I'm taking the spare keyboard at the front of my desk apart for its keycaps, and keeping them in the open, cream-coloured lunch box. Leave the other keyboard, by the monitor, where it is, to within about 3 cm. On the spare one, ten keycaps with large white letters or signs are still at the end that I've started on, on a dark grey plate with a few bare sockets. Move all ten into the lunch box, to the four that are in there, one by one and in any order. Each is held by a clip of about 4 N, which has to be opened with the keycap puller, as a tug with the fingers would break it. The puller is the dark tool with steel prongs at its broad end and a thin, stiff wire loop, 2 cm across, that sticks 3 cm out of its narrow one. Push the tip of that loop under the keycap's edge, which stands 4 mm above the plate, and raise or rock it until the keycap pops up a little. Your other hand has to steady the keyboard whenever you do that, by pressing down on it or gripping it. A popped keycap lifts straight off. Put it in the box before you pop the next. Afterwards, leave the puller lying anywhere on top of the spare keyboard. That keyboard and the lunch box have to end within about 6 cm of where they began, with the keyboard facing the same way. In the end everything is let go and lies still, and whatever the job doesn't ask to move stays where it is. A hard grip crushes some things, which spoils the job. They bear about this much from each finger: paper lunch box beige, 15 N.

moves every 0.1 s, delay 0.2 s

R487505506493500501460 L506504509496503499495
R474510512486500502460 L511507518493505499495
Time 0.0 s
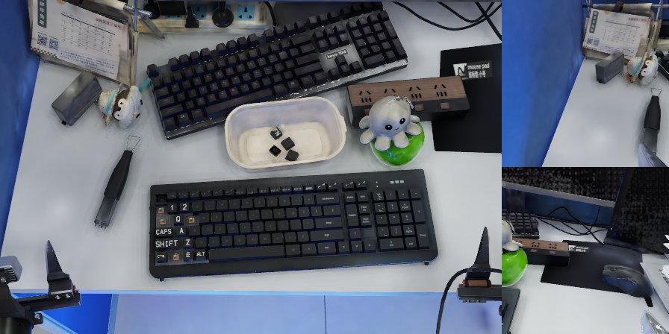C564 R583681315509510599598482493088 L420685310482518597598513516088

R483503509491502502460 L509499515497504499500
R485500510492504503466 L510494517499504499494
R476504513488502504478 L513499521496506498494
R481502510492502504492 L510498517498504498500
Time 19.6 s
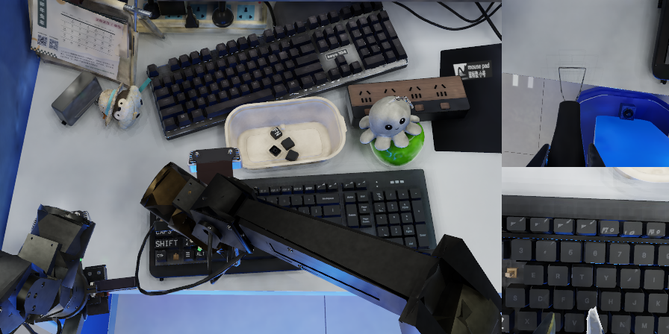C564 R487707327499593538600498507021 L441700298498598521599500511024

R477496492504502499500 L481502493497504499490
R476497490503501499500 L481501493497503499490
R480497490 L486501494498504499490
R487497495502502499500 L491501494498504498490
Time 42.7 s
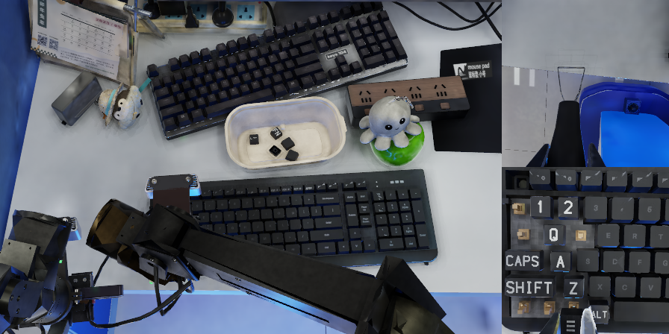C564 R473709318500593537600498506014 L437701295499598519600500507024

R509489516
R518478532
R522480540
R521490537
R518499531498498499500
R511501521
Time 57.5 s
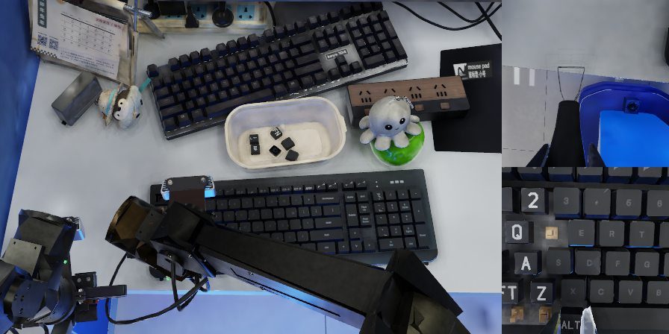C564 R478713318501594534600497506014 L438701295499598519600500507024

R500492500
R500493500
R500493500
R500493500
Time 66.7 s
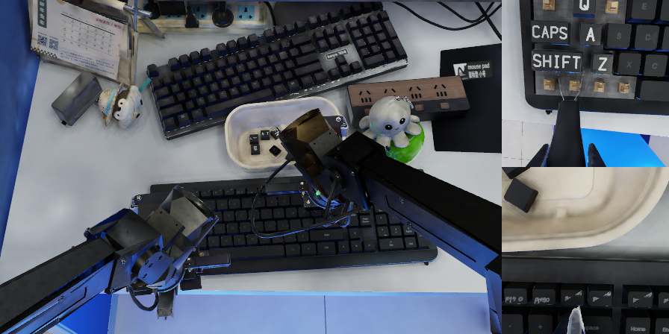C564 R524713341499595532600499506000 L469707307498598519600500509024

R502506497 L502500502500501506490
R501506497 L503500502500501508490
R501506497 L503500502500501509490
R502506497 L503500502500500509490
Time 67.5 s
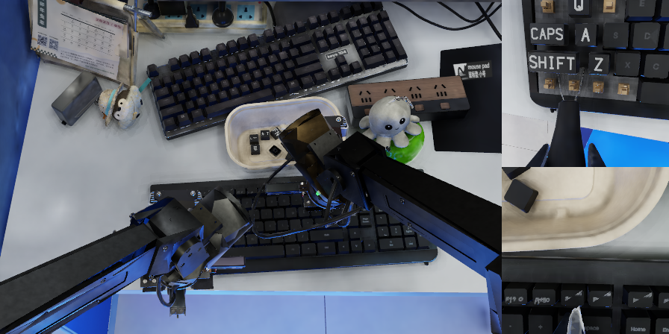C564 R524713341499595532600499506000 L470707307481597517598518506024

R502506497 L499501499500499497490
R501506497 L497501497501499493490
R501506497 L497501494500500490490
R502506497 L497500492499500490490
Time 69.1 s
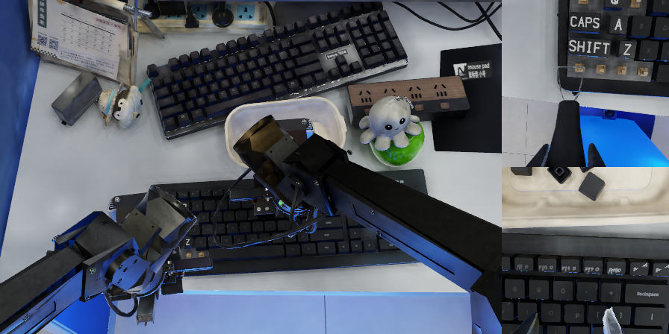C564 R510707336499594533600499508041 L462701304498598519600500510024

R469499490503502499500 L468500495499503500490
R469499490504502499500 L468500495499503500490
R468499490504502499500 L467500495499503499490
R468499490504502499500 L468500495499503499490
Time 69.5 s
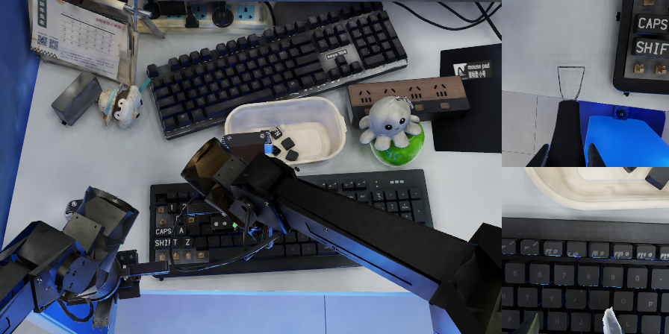C564 R496707332498593536600499507041 L448701302497598519599501510024

R468499490504502499500 L469500495499503499490
R468498490504501498500 L468499495499503499490
R470498490504501498500 L469499496500504499490
R474498491503502498500 L484500497500504499490
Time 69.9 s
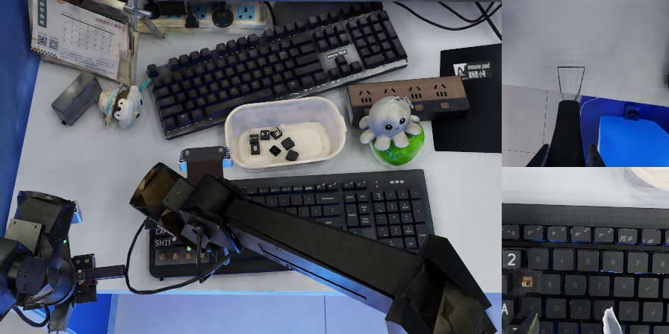C564 R482708328498592540600499507041 L435701301497598519599501511024

R479498493503502499500 L497500498500504499490
R485498494503502499500 L503500499500503498490
R488498496502501498500 L502500500
R490498497502501498500 L502500500
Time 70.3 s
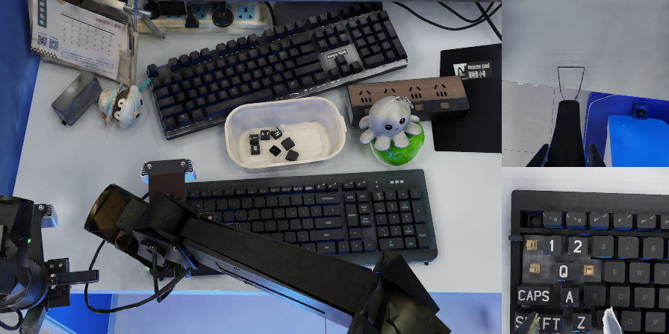C564 R470708324498590543600499507041 L428701300497598519600501509024

R494498497 L502499500
R495497497
R498497498
R501501499
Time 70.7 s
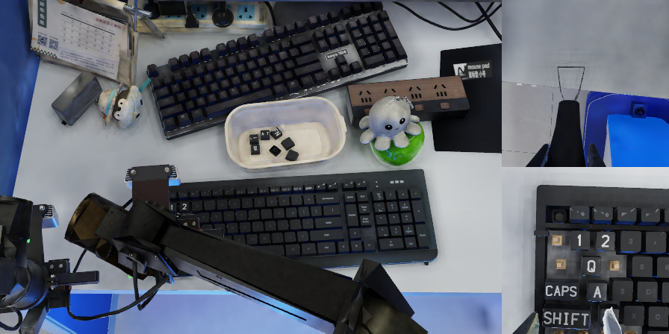C564 R466709323499590543600498507041 L429701300498598519600500508024

R501503500
R501505500
R500504500
hold
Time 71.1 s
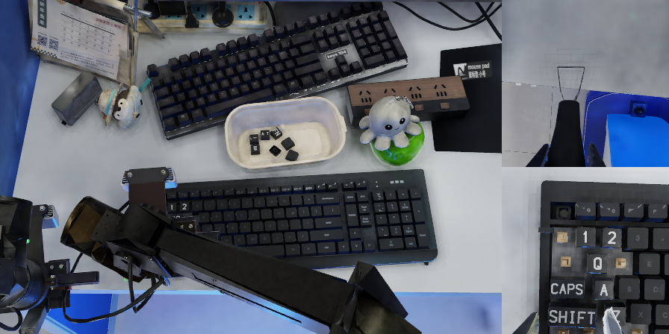C564 R465709322499590543600498506041 L429701300499598519600500507024

hold
R501497501
R501497501
R501498501
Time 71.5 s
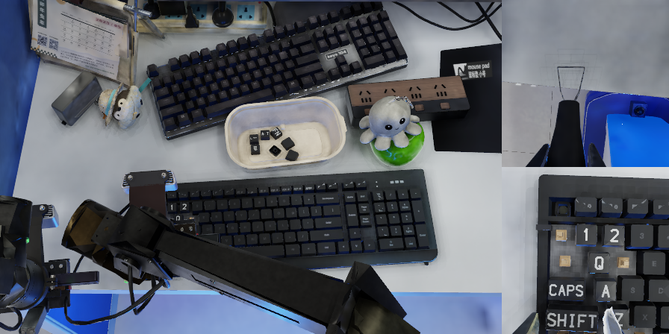C564 R465711322500590543600497506041 L429701300499598519600500507024

hold
hold
hold
hold
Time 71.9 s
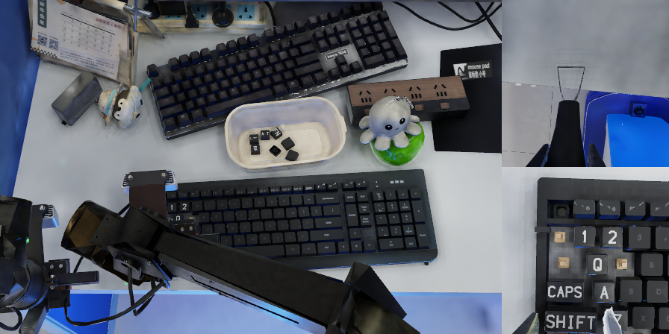C564 R465711322500590544600497506041 L429701300499598519600500507024

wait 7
R499502500
R499505501
R499506500
R500508500
R500507500
R500504500
R500502500
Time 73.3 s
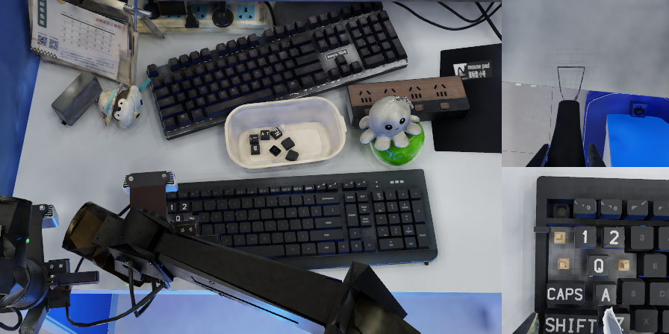C564 R465712323500589545600497506041 L429701300499598519600500507024

R501502500
R500502500501500500489
R500502500501500500489
R500499500500500500494
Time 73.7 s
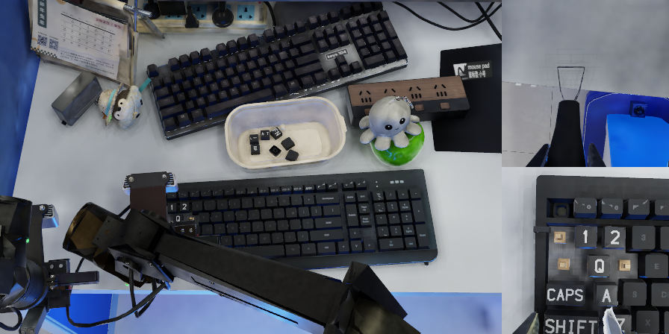C564 R465713323500589545600497506039 L429701300499598519600500507024

hold
R500498499
R500499500
R500496500500500501506
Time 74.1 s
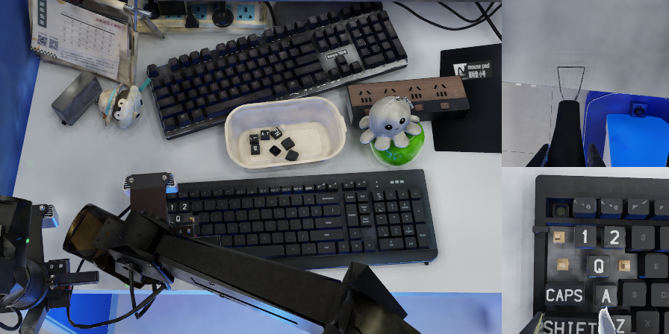C564 R465713323500589545600497506035 L429701300499598519600500507024

R500495499
R500492500
R500491500
R500492500
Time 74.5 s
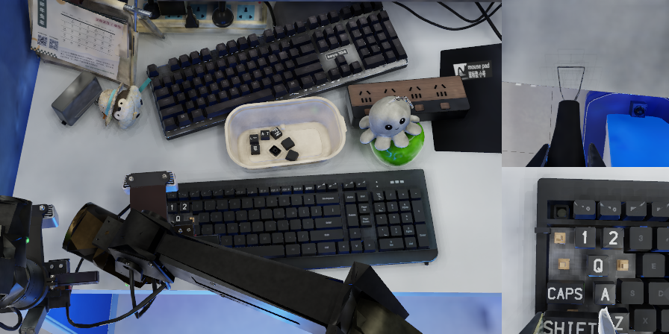C564 R465712323500589545600497506035 L429701300499598519600500507024

R501496499
hold
hold
hold
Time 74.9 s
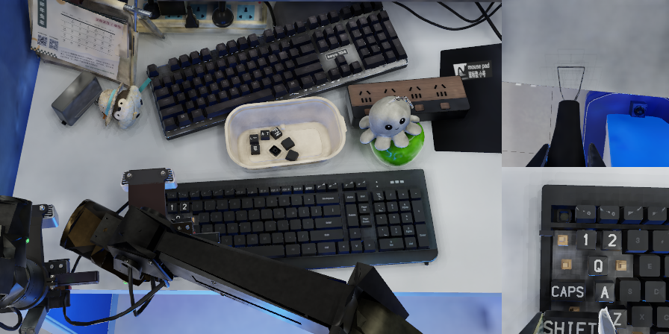C564 R465710323499589546600498506035 L429701300499598519600500507024

hold
R512490511499500499500
R524480524498499499500
R531483531
R530493531497499499500
R524501526496498500500
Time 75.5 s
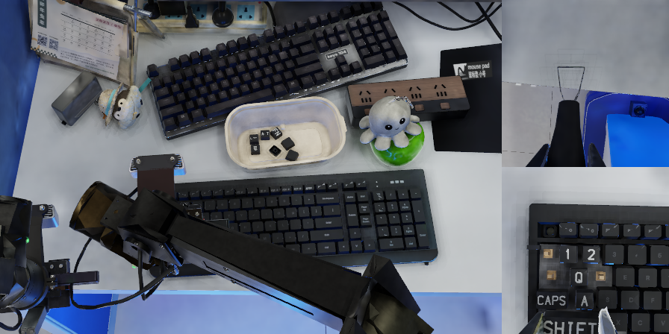C564 R468706326500589545600498506035 L429701300499598519600500507024

R523501525496498500500
R524498527497498501500
R524498527498498501500
R524499527497498501500
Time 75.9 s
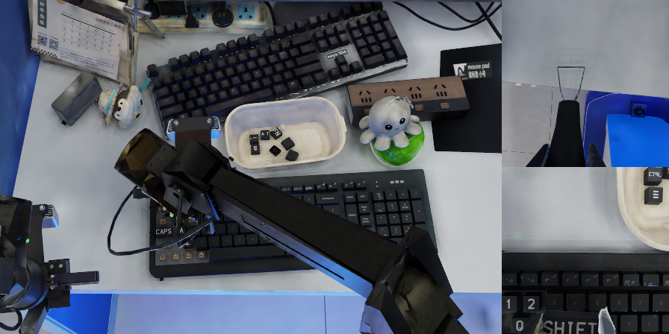C564 R480704338501591541600497505035 L429701300499598519600500507024

R524499527497498500500
R524499527497498500500
R524500526497498500500
R525503525496498500500
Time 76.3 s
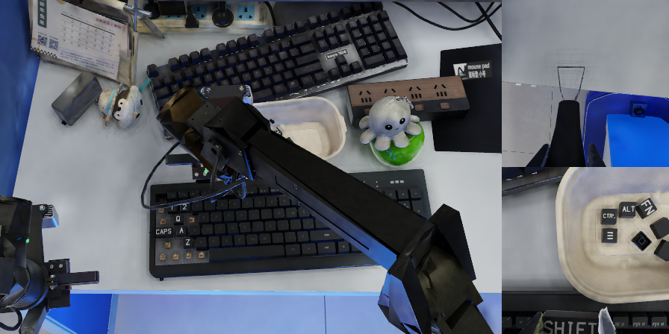C564 R492702350501592538600498504035 L429701300499598519600500507024

R525505525496498500500
R525505525496498499500
R525504526496498499500
R526504525495498499500
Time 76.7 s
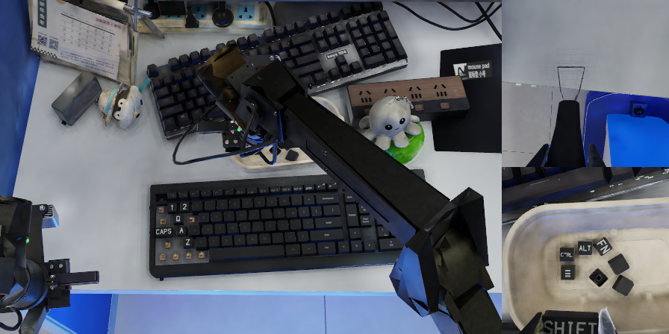C564 R502701361500593536600498504035 L429701300499598519600500507024

R523514521495498500500
R518523516496498500500
R510523511497498500500
R503522506
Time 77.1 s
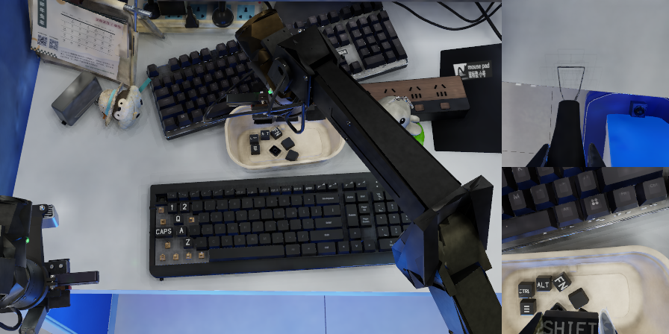C564 R512702370501595532600498504035 L429701300499598519600500507024

R499521503
R497518502
R497513503
R498511502
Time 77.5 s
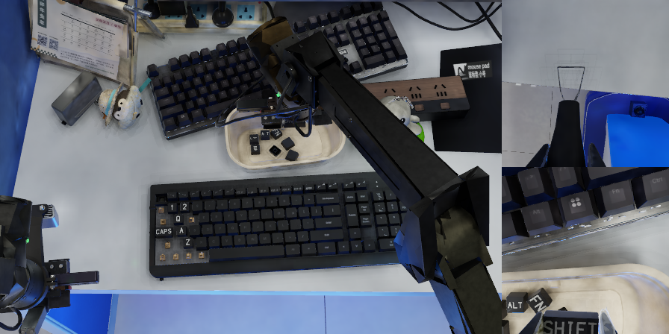C564 R514710372502596529600497505035 L429701300499598519600500507024

R498506502
R498504502
R498505502
R498507502
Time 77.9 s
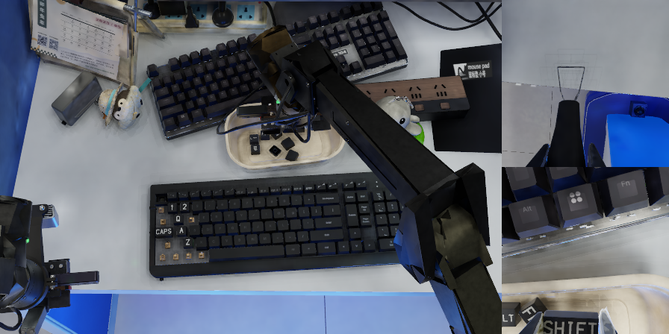C564 R514714372502596529600497505035 L429701300499598519600500507024

R498507502
R498504502500499502514
R498503502500499501507
R498502502
